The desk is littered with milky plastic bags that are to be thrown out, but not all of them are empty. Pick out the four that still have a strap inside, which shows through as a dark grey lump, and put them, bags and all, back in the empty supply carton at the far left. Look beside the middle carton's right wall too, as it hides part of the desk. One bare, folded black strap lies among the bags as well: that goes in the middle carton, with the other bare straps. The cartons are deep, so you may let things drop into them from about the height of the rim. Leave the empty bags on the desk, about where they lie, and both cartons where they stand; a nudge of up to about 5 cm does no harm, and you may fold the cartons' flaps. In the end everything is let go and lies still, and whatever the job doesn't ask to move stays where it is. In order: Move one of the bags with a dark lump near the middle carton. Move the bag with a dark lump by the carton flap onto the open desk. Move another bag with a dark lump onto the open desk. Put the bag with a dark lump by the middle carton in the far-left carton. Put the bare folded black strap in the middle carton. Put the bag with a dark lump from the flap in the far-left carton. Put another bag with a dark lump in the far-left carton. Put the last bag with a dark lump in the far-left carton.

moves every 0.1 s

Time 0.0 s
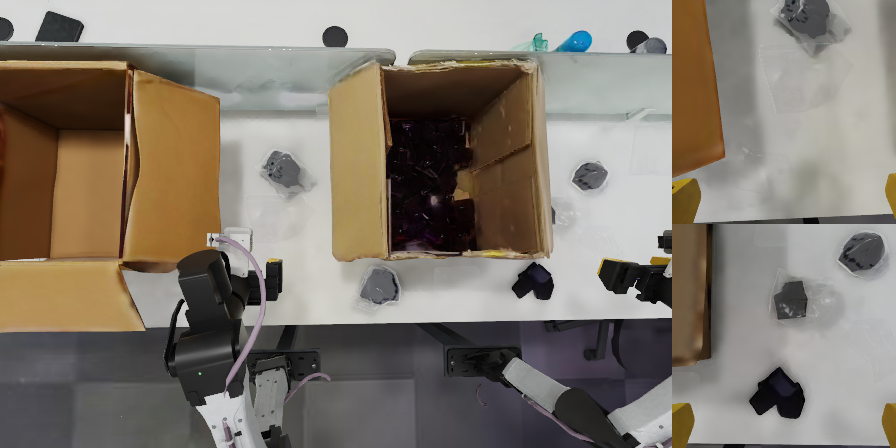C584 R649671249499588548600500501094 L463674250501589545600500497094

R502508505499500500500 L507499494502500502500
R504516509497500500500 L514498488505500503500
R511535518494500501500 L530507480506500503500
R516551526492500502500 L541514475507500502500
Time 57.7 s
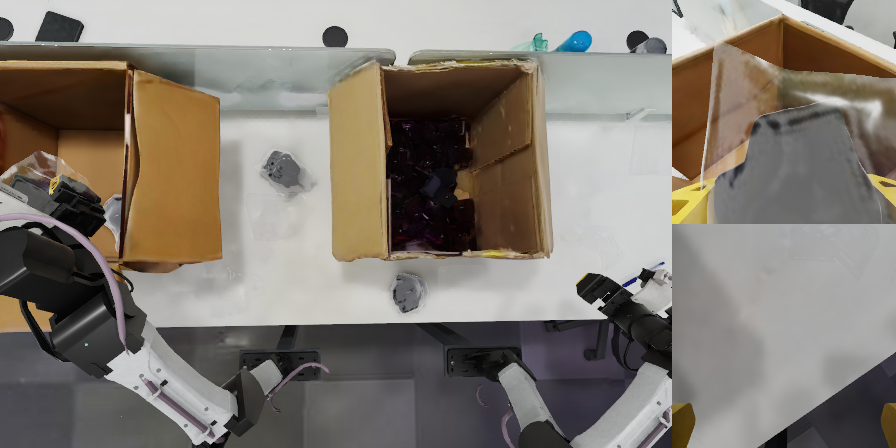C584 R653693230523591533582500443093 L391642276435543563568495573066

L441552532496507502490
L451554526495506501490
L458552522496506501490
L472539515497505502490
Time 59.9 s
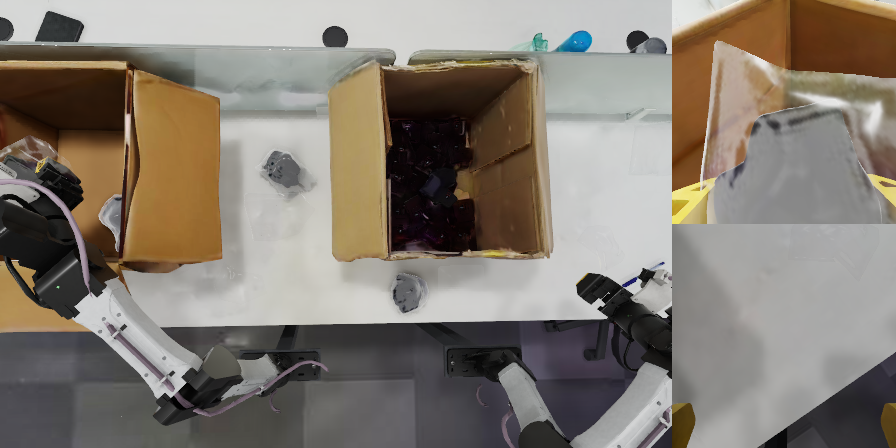C584 R653693230523591533582500443093 L373662286437544564571499570066

L497505500
L498505500
L498505500
L498504500
L498504500
L498503500
L498503500
L498503500
L498503500
L498503500
L498503500
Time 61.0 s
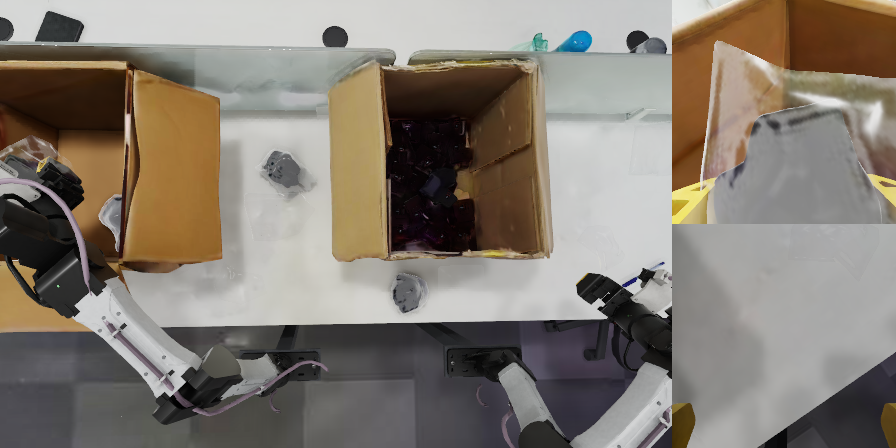C584 R653693230523591533582500443093 L373663287438544565572500569066

L498503499
L498502499
L498502498
hold
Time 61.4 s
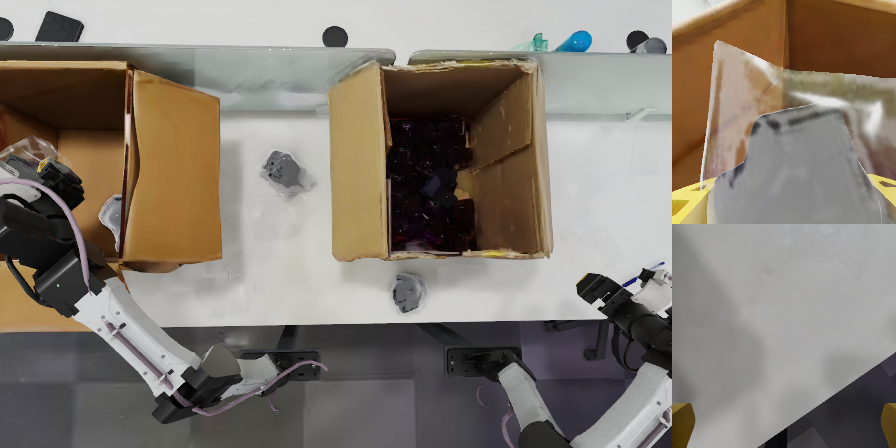C584 R653693230523591533582500443093 L372663287438545565572500569066

hold
hold
hold
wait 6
L500498500500500500529
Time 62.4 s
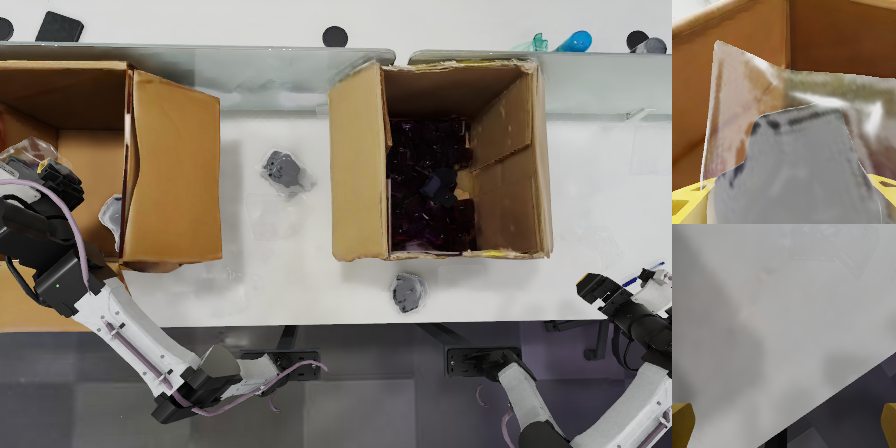C584 R653693230523591533582500443093 L372664286438545564572500569066

L500498500500500500529
L500498500500500500523
hold
hold
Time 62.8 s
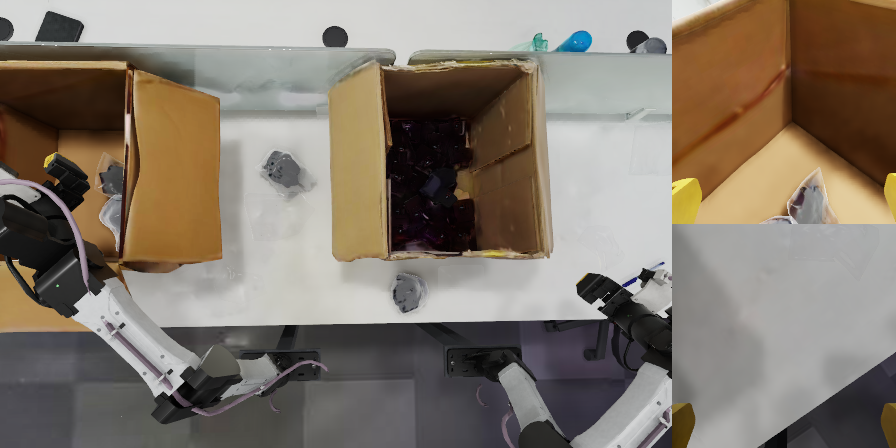C584 R653693230523591533582500443093 L372664286438545564572500569093

L500498500
L500498500
L500497500
L511474494503500502500
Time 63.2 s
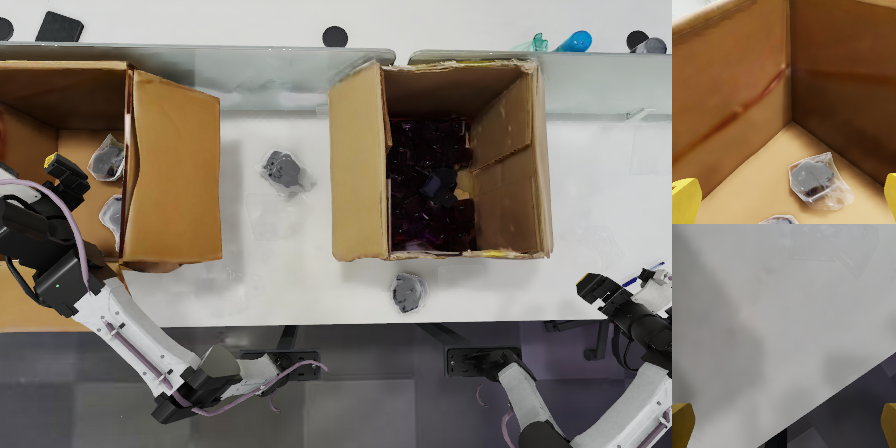C584 R653693230523591533582500443093 L372664286438545564572500569093

L522451488506499504500
L541438480506500503500
L559426473507500503500
L575432470504502503500
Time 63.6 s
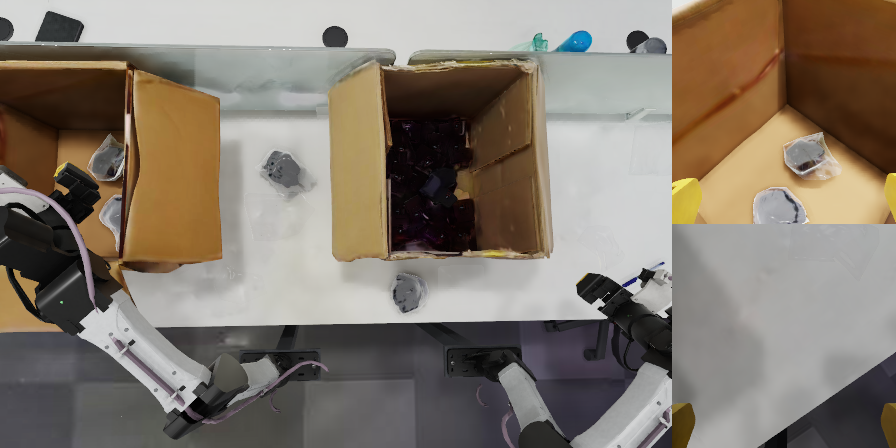C584 R653693230523591533582500443093 L383657280441550563573500568093

L581447469501503502500
L581469467496504503500
L578488466492504503500
L575503466490504503500
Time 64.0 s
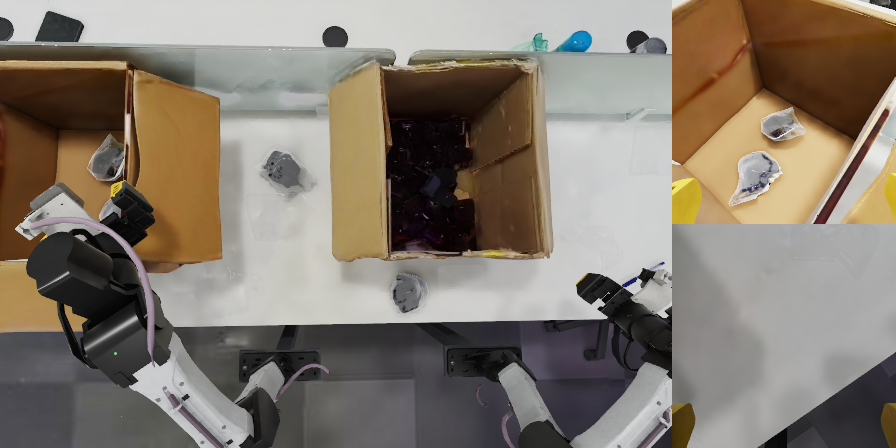C584 R653693230523591533582500443093 L411648271447554566579504561093

L572507466490505503500
L570512464490506503500
L567516464491506503500
L565522464492507502500
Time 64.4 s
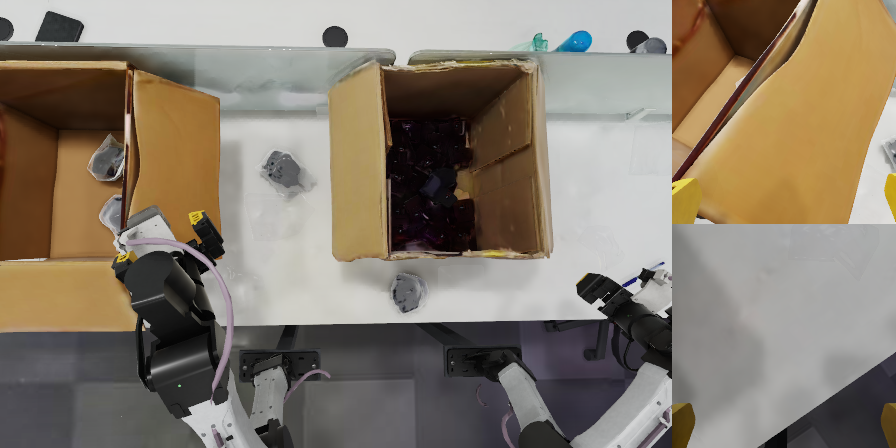C584 R653693230523591533582500443093 L438654262456562564587512548093

L562526465492507501500
L559528466493508499500
L557529467494508499500
L555530468494509498500
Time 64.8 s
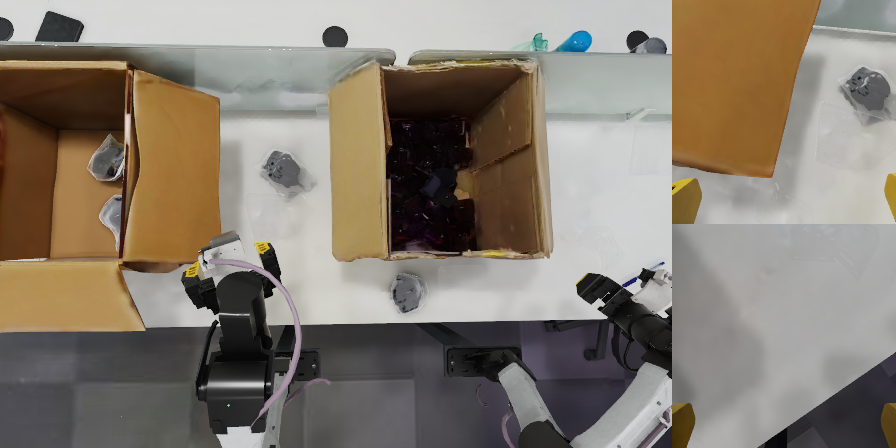C584 R653693230523591533582500443093 L461665252468571563594516530093

L554531469495510497500
L553531470496510497500
L553532470496510496500
L552532470496510496500
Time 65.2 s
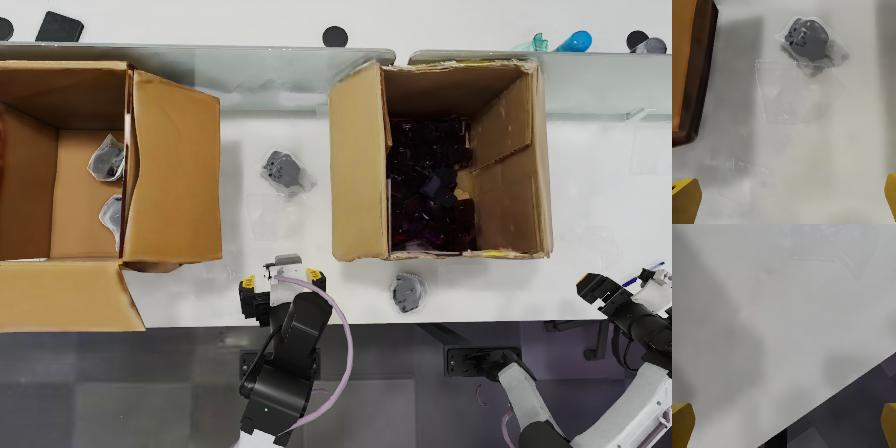C584 R653693230523591533582500443093 L483677242484578561599514508093

L552532471496510496500
L556538471494510496500
L561543471491510496500
L562544471491510497500
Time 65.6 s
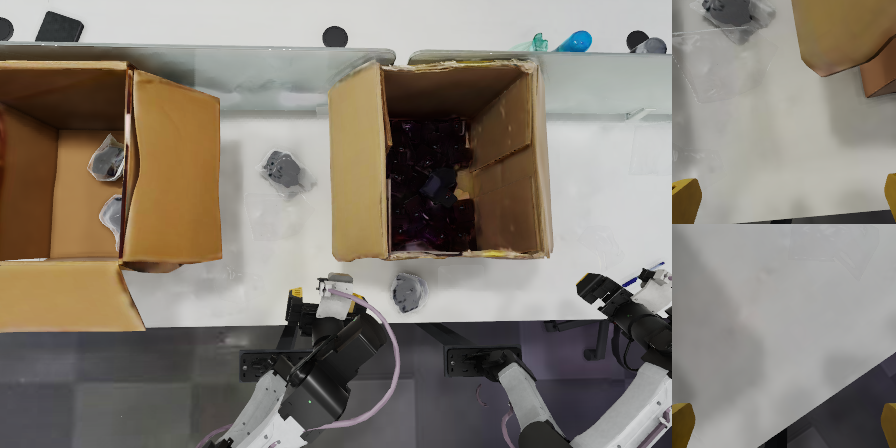C584 R653693230523591533582500443093 L504690233498584554598511487093

L563543470492509497500
L562541469492508496500
L562542470492507496500
L564541472492507496500
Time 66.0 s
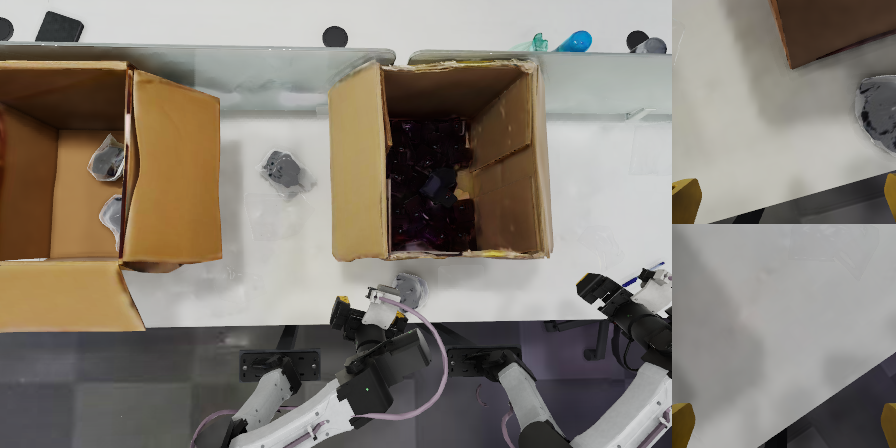C584 R653693230523591533582500443093 L527703224508588546596506471093

L565540472492507496500
L564542475493506496500
L563544478493505495500
L543548489494503498500
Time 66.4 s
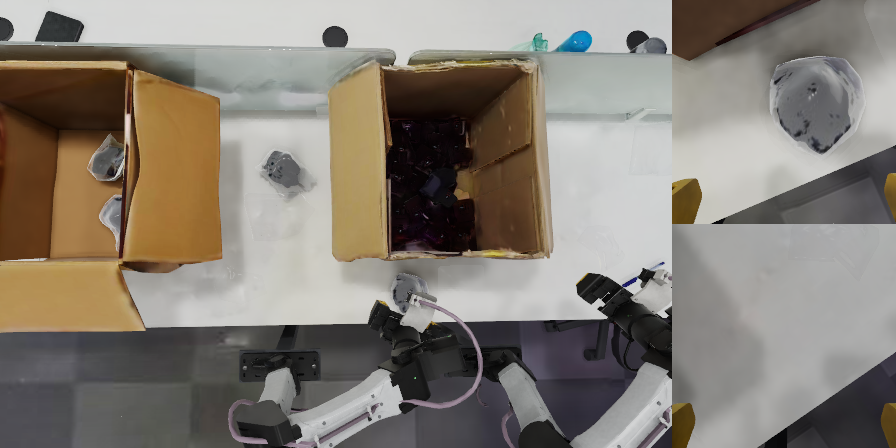C584 R653693230523591533582500443093 L550719218515591538593500463093

L523550499496501501500
L506539504498500503500
L497531503499499504500
L495516502
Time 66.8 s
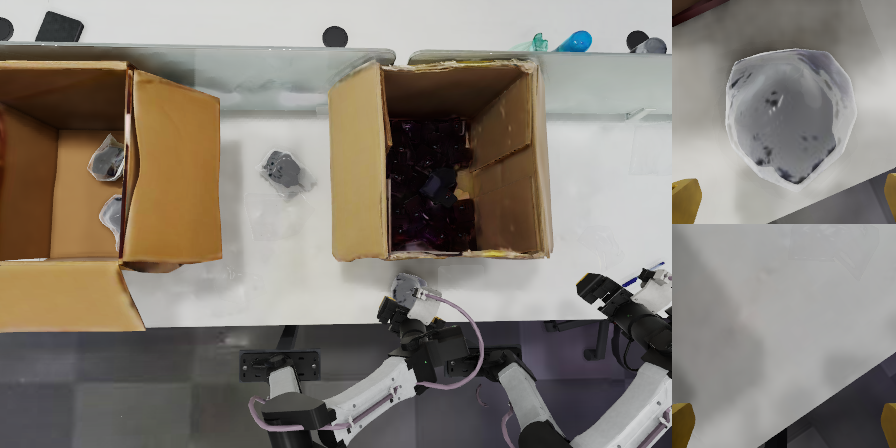C584 R653693230523591533582500443093 L555730218516592535592499462093

L496507500502500502500
L496504499
L496504499
L496504499
L496504499
L496504500
L496504500
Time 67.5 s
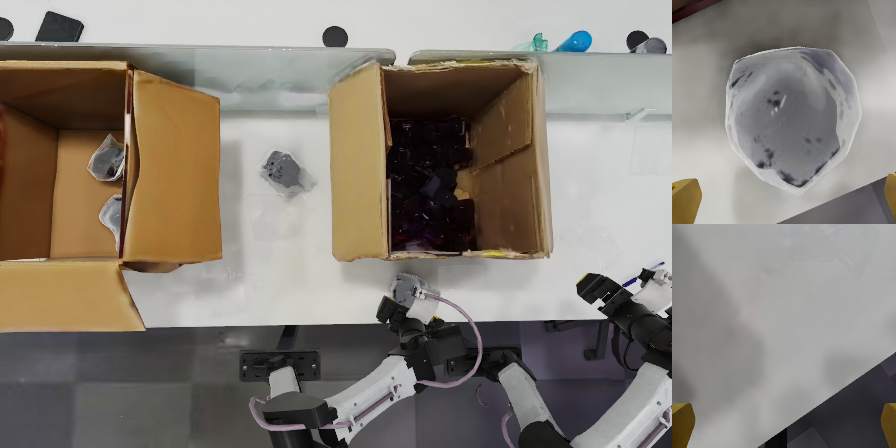C584 R653693230523591533582500443093 L554731218515593535593499462093

L496502500
L497502500
L497502501
L497501501
L497501501
L498501500
L498501500
L497501501
L497501501
L498501501
L497501500
L500510504501500501500
L503519508
L503531512
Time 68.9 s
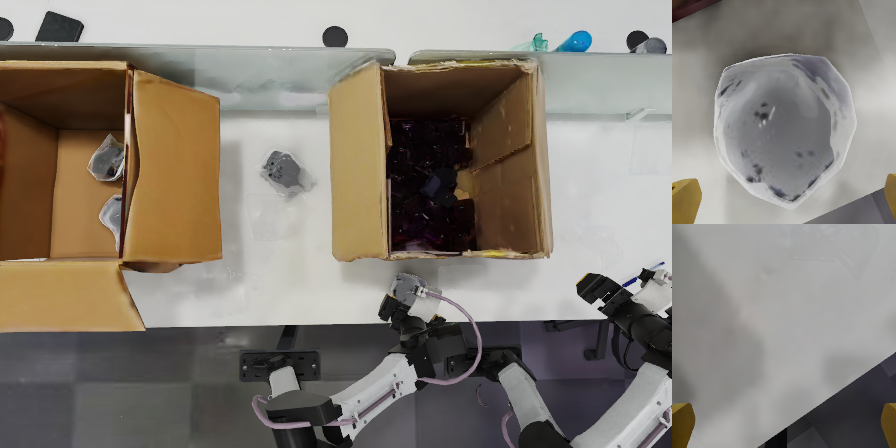C584 R653693230523591533582500443093 L557734220517592536592498462093

L500538514500500503500
L498534512499500503500
L497528508499500503500
L497518506
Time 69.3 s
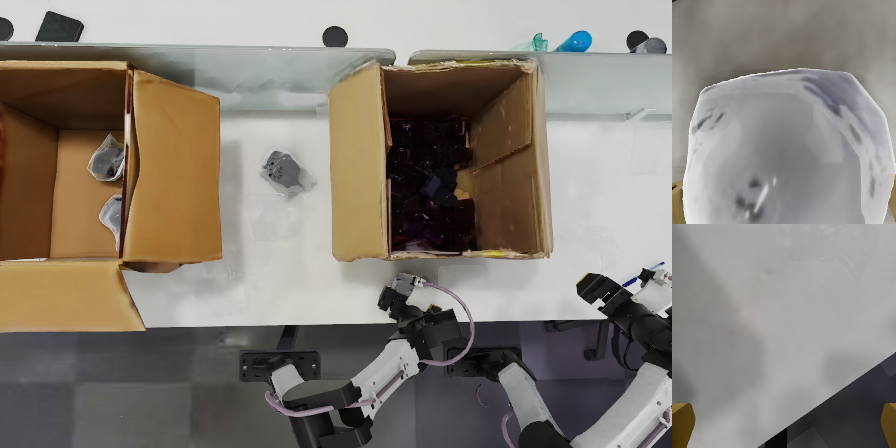C584 R653693230523591533582500443093 L558744224516592535593498462093

L496512504501500502500
L496508501501500503482
L495508498500500503482
L495507497500500503460
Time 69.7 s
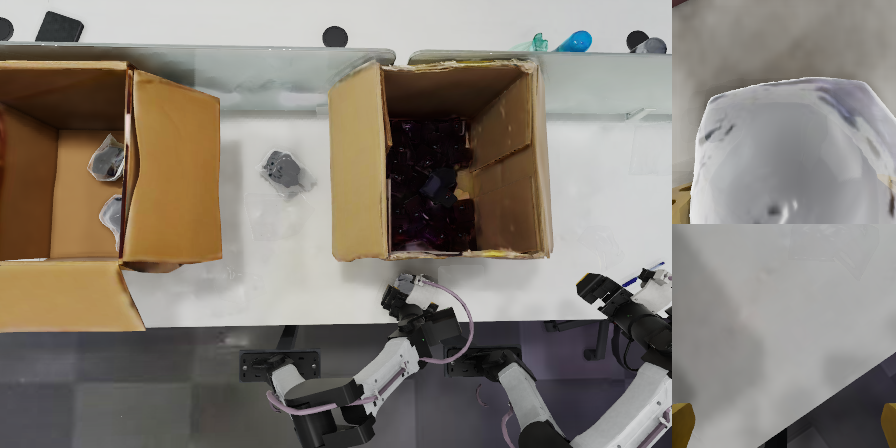C584 R653693230523591533582500443093 L558745225516592537593499462074

L496507497499500503460
L496507496499500503460
L496507496499500503460
L496507497499500503460
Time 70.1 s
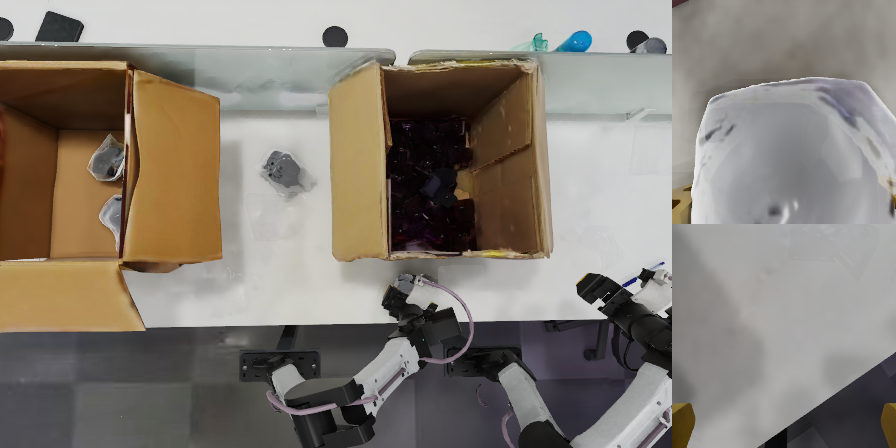C584 R653693230523591533582500443093 L558745225516592537593499462072

L502485499501500499490
L509462501502500495490
L509441501502500494490
L512423502503500491490
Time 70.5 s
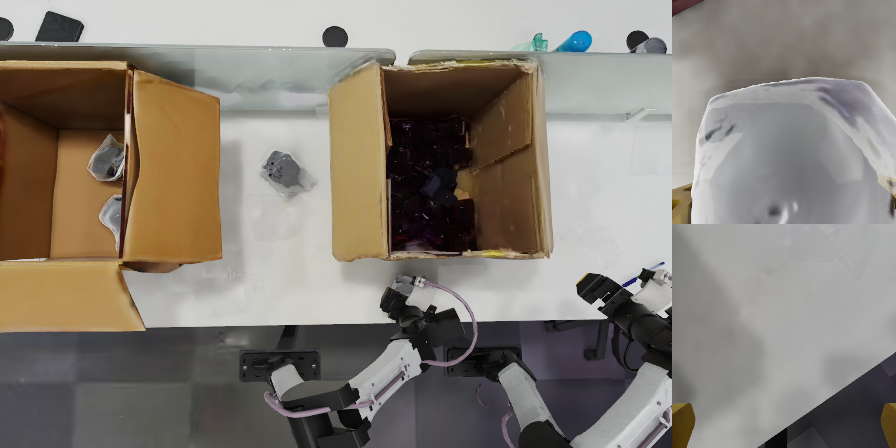C584 R653693230523591533582500443093 L556739224512593535593502462072

L514426504504500490490
L513440503504500491490
L504476500502500498490
L497502498500500503490
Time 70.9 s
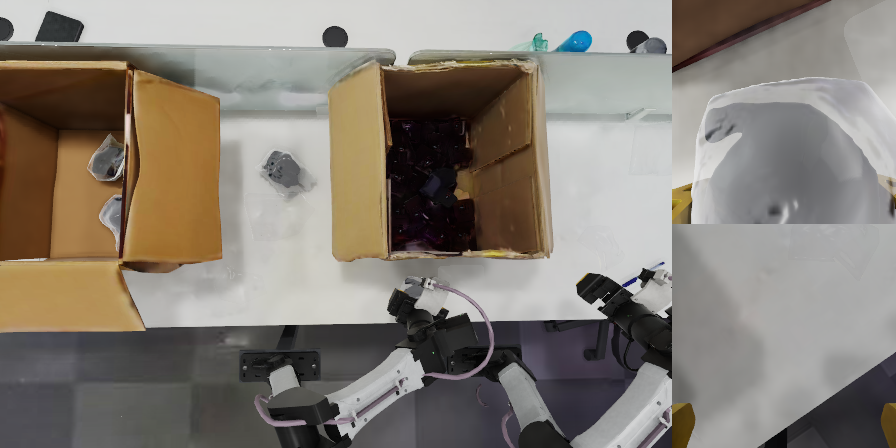C584 R653693230523591533582500443093 L558726224516592536593499462072

L497504498
L497504498
L498502498
L498502499
L498502499
L498502499
L498501498
L498501498
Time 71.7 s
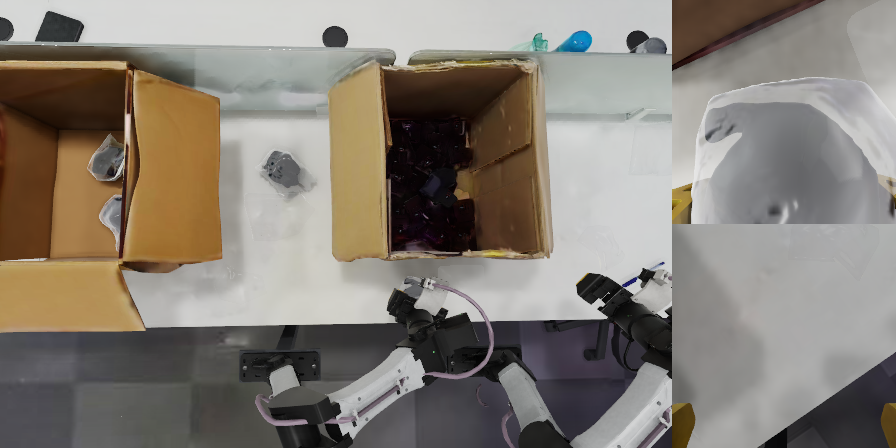C584 R653693230523591533582500443093 L557726224515592536593500462072

L498501499
L498501500
L498501500
L498501500
hold
L498501500
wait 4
L490487504503498499490
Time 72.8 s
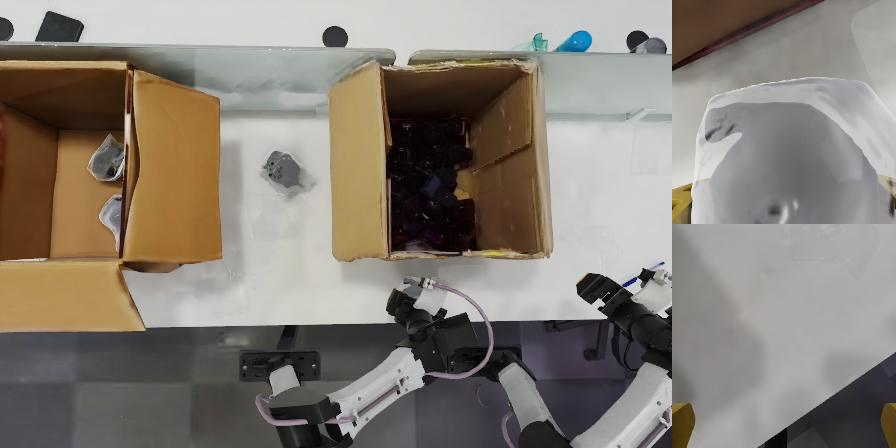C584 R653693230523591533582500443093 L557727224514592536593501462072

L481474507505497498490
L463458506506496498490
L451443505508495497490
L440438506509494496490
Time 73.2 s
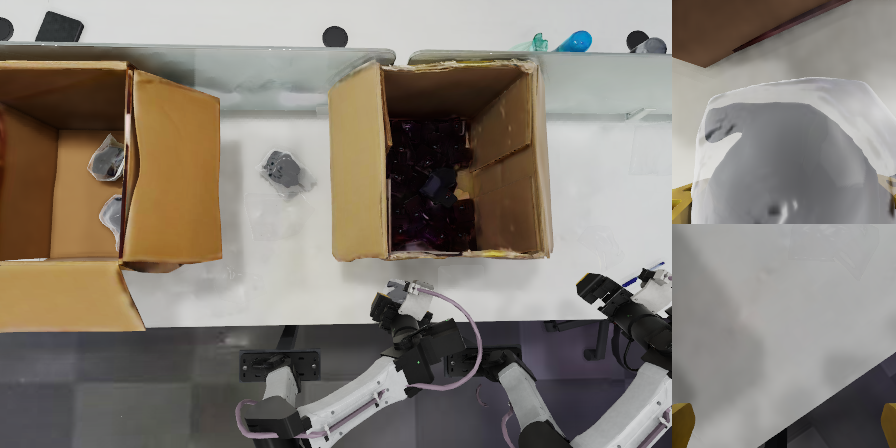C584 R653693230523591533582500443093 L543717223508592539594506466072

L436441506509494497490
L434440508509493497490
L436437510510493496490
L435438512512492496490
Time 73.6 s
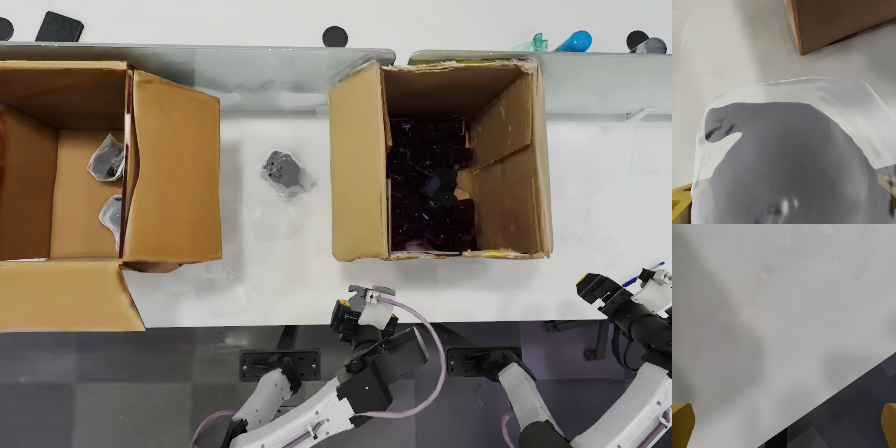C584 R653693230523591533582500443093 L519700224502589545596510475072

L435436514513491496490
L435438519514489497490
L435440522515488499490
L438443524514487502490
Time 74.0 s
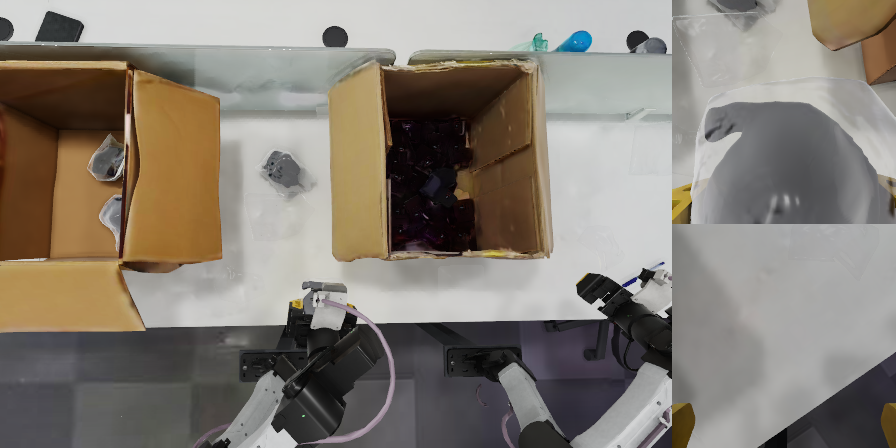C584 R653693230523591533582500443093 L499686229496585553599510491072

L439445523514487504490
L444451528512488504490
L448456531510489505490
L449454532510490505490
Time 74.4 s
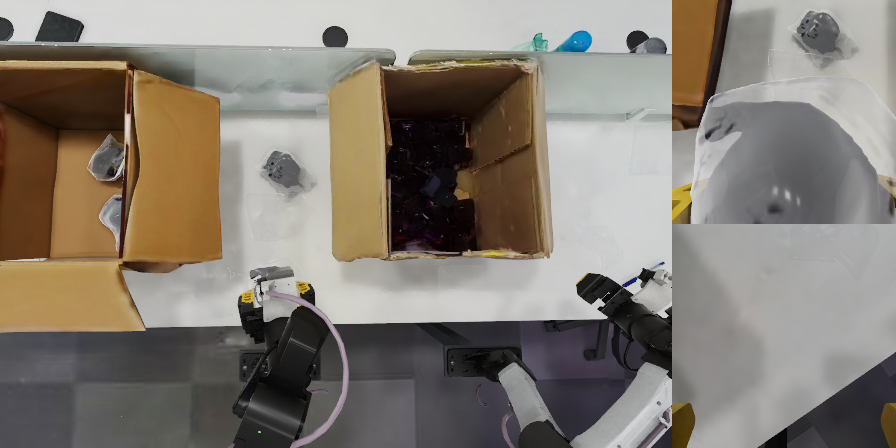C584 R653693230523591533582500443093 L475670239477577560597515518072

L448452530511491505490
L445450529513491505490
L444447527514491505490
L443447527515492505490
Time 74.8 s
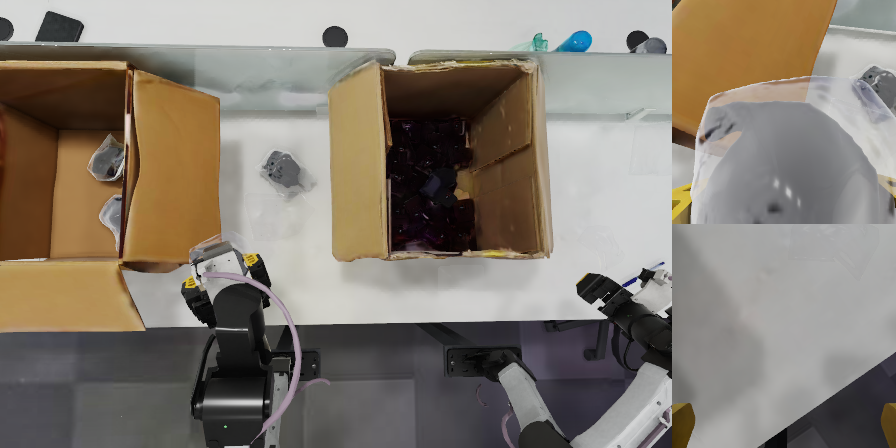C584 R653693230523591533582500443093 L454657250460568562590518539072

L442449528515493505490
L440451528515494505490
L440452529515495505490
L438456529516496504490
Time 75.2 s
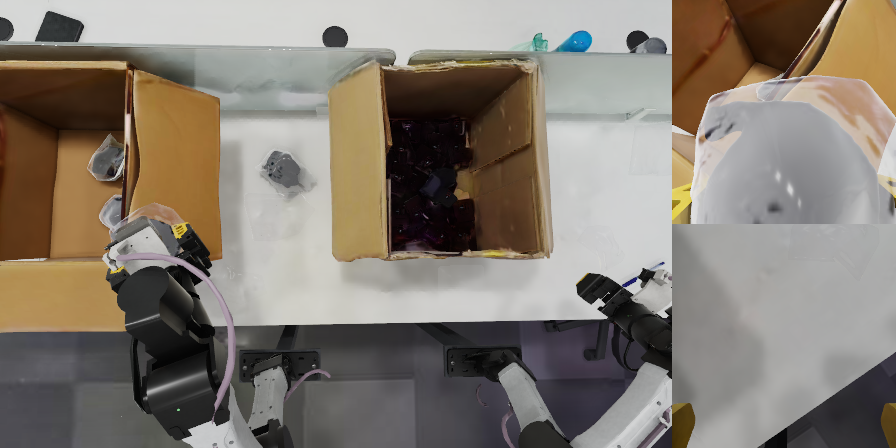C584 R653693230523591533582500443093 L429645260447557563582516555072

L436459530516497504490
L434470530515498502490
L434479532515498501490
L436496533513500500490
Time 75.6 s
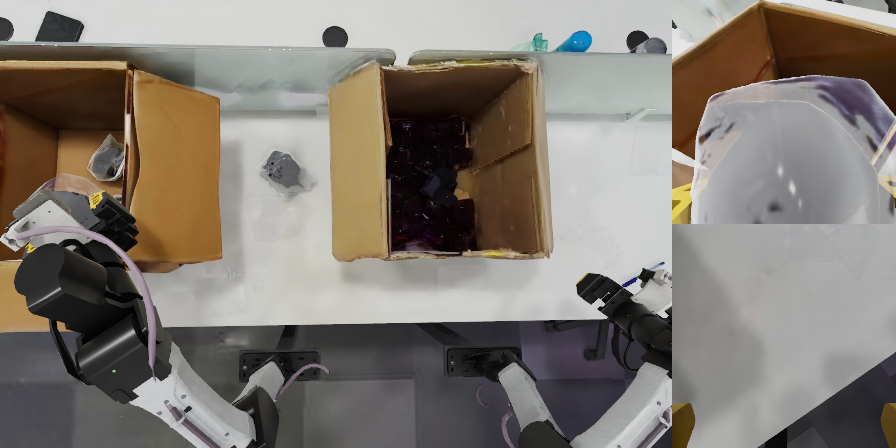C584 R653693230523591533582500443093 L403640270438547563574510566072

L437507534512500499490
L442527532508501496490
L445540532506501495490
L455539527506502495490
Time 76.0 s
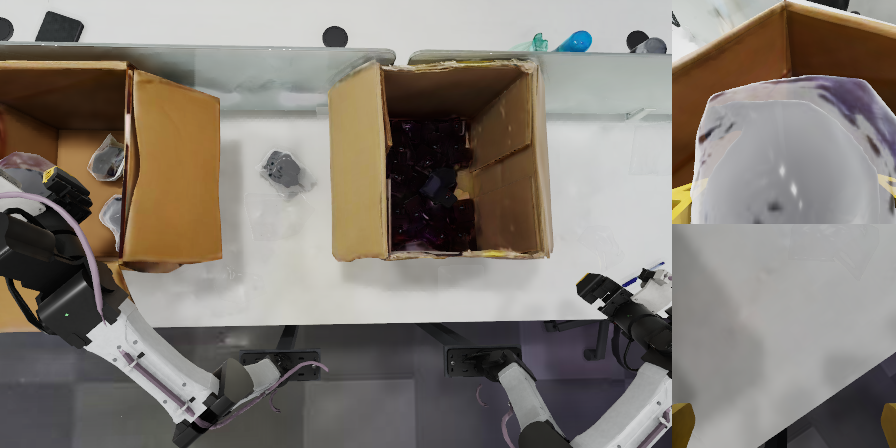C584 R653693230523591533582500443093 L380653280436545562571505570072

L464538523505502495490
L477527516505502496490
L486515512505502498490
L496502508504503499490
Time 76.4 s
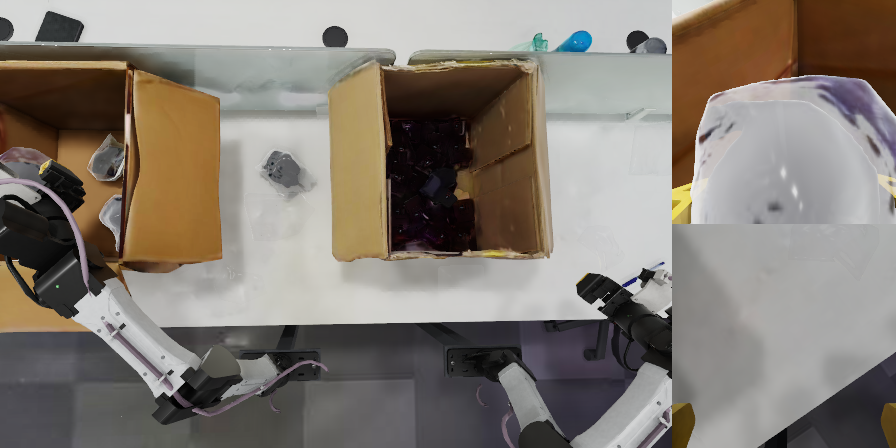C584 R653693230523591533582500443093 L372664285437547562571502571072

L502496506503503500490
L503494504503503500490
L503493504503503500490
L503493504503503500490
L503493504503503500490
L503493504503503500490
L503493504503503500490
L502494504503503500490
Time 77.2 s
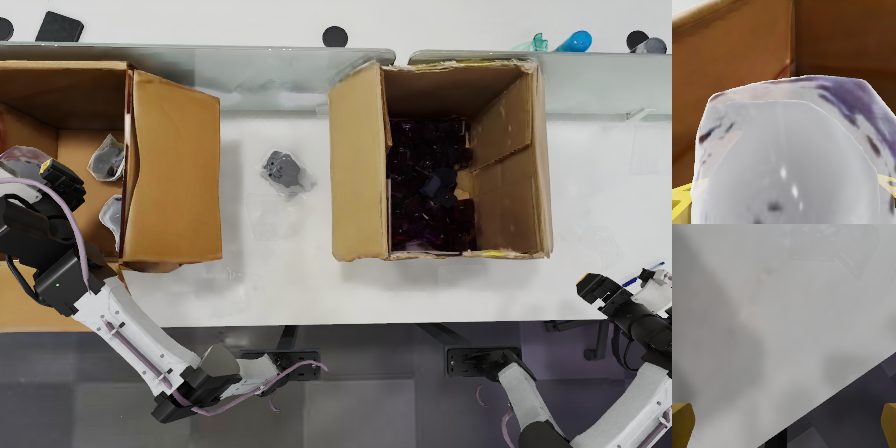C584 R653693230523591533582500443093 L372665286438547563571501570072

L502494503503502500490
L501494502
L500494501
L500495500
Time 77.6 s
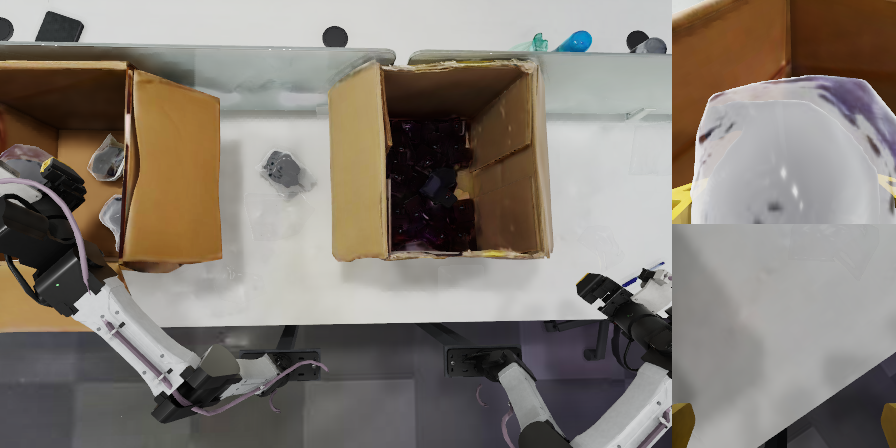C584 R653693230523591533582500443093 L372665286438546564572500569072

L500494500
L500495500
L500495500
L500495500
L500495500
L500495500
L500495500
L500495500
L500495500501500501522
L500495500501500501522
L500495500501500501519
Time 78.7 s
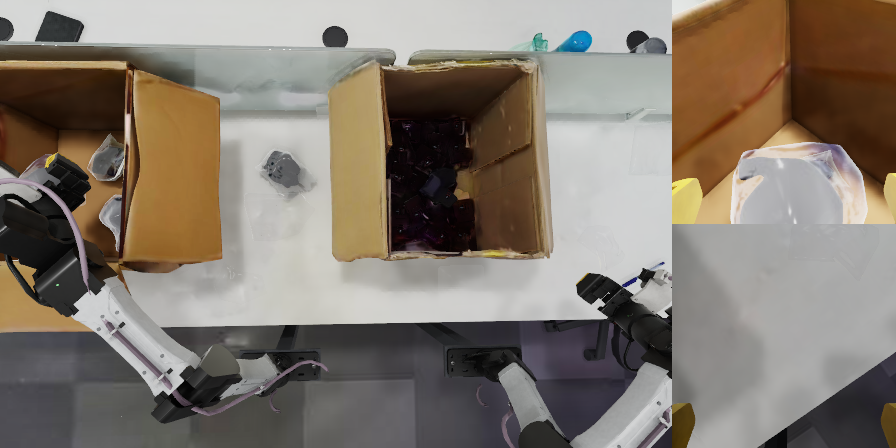C584 R653693230523591533582500443093 L372664286439546564572500569093

L500495500
L500495500
L500496499
L500496499
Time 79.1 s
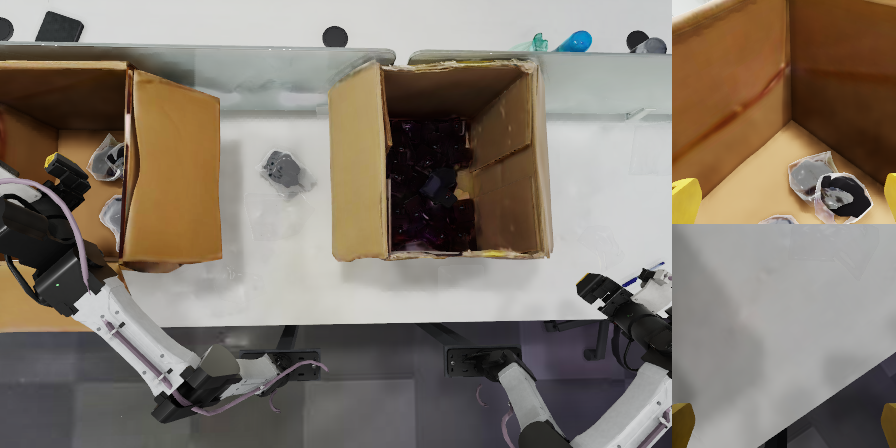C584 R653693230523591533582500443093 L372664287438546564572500569093

L500497499
L511474496503499502500
L522451493506499503500
L541440492506498501500
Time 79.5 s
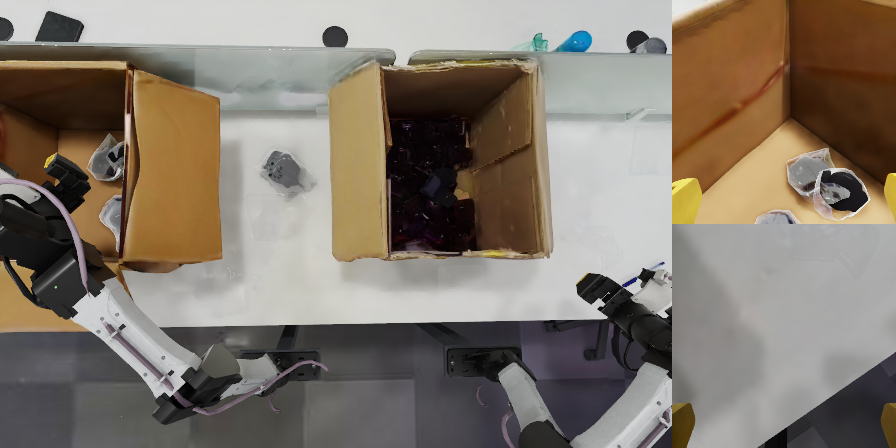C584 R653693230523591533582500443093 L374662286439547564572499569093

L559434494507499499500
L574439496505499499500
L578445495503498500500
L578460494499498500500
